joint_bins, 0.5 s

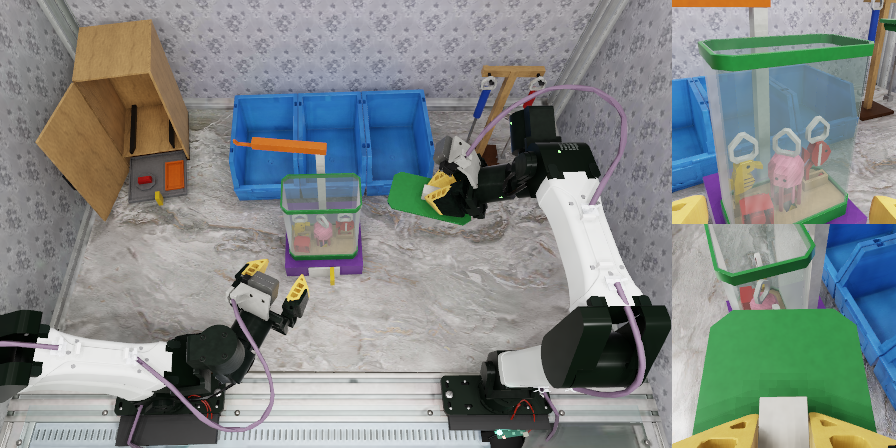R joints 0 80 78 -67 -53 -63, 286 -170 273, 21 80 -57, 96 -26 -2, 18. L joints -84 52 7 46 -58 0, 168 88 204, 91 -43 0, -43 -91 0, 64. Camera -153 -5 943, 49 0 -87, 0 -100 0

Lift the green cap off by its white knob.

118 140 96 171 128 120 33 128 128 128 128 128 128 174
